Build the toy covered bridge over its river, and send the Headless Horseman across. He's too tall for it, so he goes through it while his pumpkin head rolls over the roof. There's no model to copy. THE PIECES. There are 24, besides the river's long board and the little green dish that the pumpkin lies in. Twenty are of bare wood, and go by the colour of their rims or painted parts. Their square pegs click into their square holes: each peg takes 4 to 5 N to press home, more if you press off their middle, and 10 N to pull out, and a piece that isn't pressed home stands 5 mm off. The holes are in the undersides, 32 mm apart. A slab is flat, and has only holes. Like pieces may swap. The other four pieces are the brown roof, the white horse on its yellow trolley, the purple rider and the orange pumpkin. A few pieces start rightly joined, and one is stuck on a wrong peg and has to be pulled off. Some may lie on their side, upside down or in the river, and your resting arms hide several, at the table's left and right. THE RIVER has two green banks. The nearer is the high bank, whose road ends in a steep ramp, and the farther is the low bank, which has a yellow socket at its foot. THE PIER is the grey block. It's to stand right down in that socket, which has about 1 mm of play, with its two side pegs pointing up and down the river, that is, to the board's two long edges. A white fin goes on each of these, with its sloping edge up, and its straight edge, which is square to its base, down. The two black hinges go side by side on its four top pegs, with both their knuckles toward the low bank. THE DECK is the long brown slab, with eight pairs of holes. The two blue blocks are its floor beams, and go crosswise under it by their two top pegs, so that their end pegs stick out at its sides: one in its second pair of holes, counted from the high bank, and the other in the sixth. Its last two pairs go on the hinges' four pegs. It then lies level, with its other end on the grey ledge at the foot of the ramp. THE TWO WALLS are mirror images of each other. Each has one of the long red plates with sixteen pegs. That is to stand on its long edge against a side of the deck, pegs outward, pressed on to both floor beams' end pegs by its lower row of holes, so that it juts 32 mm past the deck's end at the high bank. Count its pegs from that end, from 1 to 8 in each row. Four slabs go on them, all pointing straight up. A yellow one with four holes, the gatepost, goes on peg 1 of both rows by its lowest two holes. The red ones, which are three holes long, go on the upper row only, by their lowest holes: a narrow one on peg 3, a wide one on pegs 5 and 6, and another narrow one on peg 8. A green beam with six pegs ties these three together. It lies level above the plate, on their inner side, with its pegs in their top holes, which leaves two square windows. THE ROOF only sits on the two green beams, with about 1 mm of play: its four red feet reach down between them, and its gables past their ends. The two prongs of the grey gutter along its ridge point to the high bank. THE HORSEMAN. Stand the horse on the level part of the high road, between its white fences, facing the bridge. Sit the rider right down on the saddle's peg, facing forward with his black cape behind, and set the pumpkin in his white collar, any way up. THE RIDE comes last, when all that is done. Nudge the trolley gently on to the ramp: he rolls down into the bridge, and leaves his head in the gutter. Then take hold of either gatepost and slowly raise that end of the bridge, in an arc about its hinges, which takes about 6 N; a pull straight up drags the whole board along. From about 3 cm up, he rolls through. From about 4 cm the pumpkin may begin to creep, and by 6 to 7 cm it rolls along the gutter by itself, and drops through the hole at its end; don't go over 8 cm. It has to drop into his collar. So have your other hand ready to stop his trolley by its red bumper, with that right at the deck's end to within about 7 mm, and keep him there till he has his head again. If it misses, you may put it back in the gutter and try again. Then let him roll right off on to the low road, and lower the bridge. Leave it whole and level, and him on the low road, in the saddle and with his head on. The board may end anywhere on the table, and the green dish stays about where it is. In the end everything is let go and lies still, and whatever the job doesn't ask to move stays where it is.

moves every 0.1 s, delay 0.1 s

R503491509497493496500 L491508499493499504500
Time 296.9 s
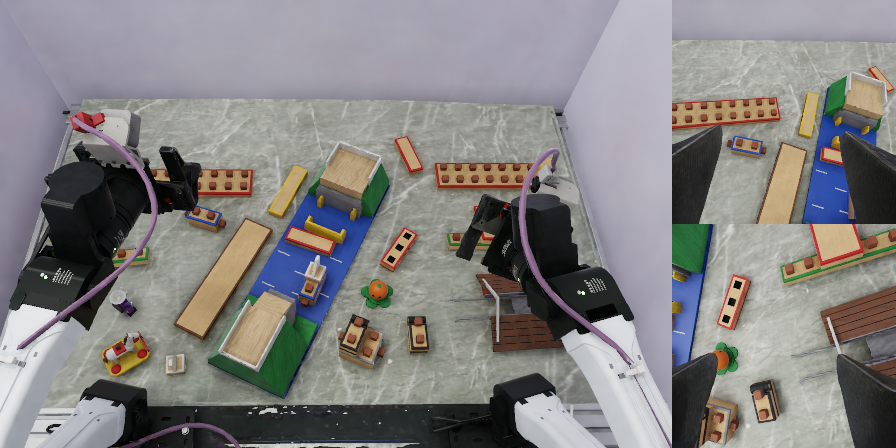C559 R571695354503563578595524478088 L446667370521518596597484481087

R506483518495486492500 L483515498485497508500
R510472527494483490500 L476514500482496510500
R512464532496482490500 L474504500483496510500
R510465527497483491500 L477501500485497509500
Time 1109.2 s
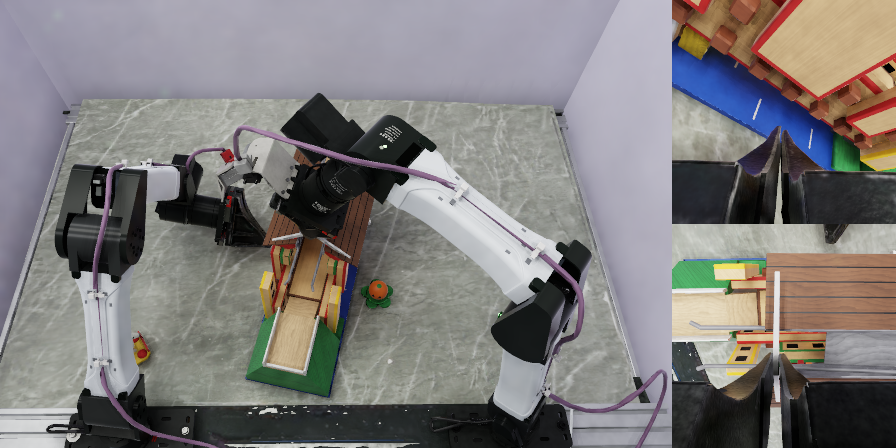C559 R496686350451587511523500597004 L479734376598516490502441420000

R493509496
R493505496
R493504496
R494504496
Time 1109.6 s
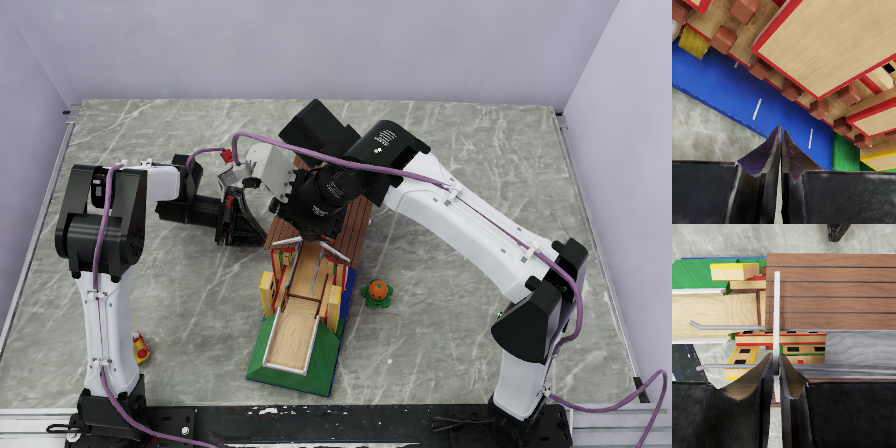C559 R495687350451587511523500597004 L479734376598516490502441420000

R495504496
R496503496
R497501497
R498498499
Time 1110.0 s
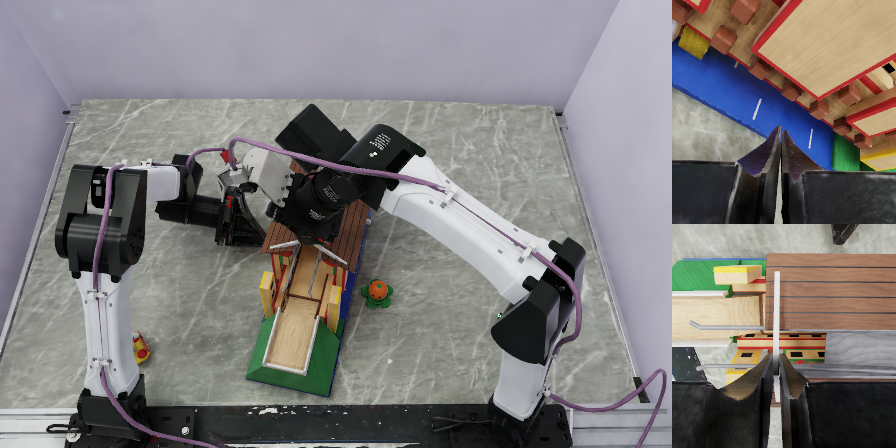C559 R494689349451587510521501598004 L479734376598516490502441420000

R499497499
R501497499
R501498499
R501498499
R501498499
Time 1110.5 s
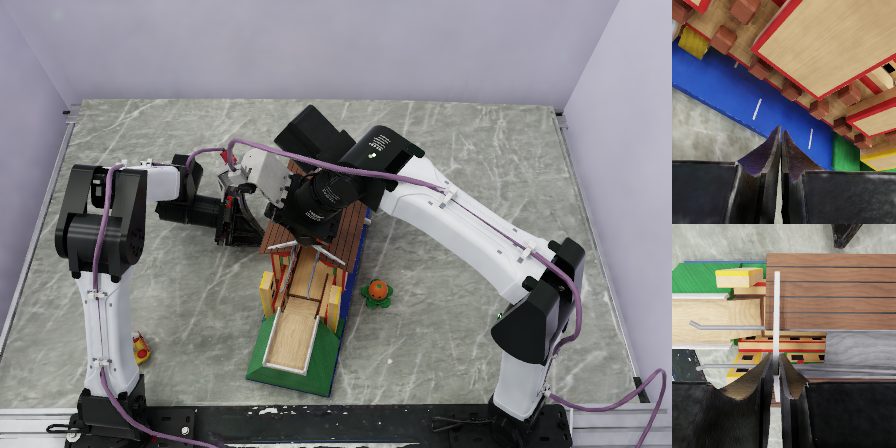C559 R494689349450586510521501598004 L479734376598516490502441420000

hold
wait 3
R501503500
R502505499
R501505499
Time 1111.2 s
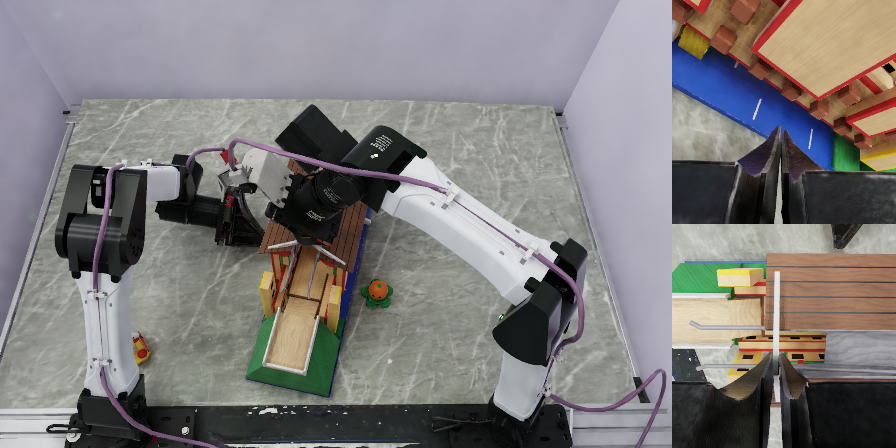C559 R494689348450586510521501598004 L479734376598516490502441420000

R500502500
R498502502
R498503502
R498507501
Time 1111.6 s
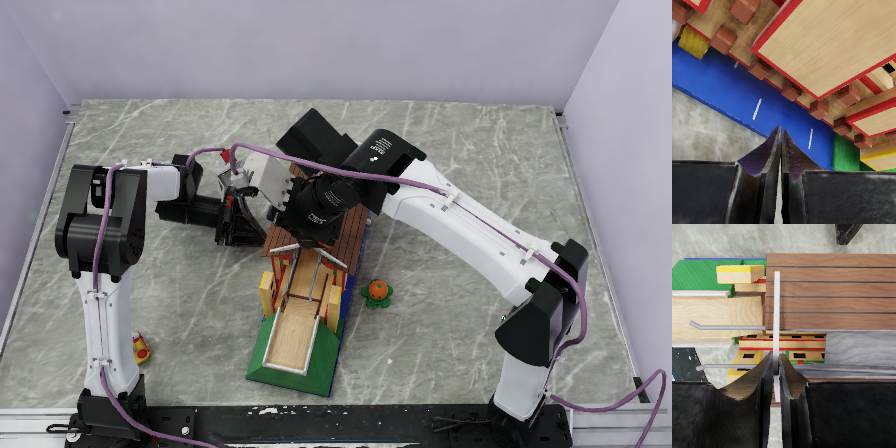C559 R494690348451586510521501598004 L479734376598516490502441420000

R498508501
R498505502
R498505502
R499506502
